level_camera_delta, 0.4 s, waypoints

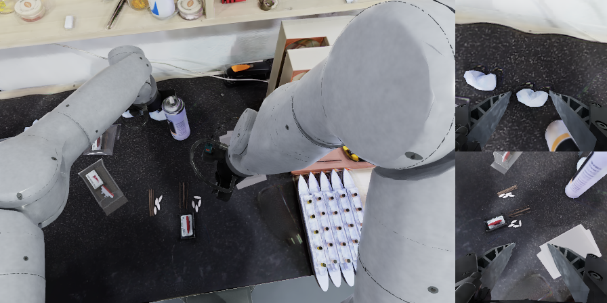R -15 678 247, -29 95 9, 29 0 96, 59. L -206 755 481, -2 97 25, 97 -5 24, 69. Camera 769, 0 90 43, 100 0 0

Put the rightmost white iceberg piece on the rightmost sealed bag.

R500500500500500500501 L500500501501500500479
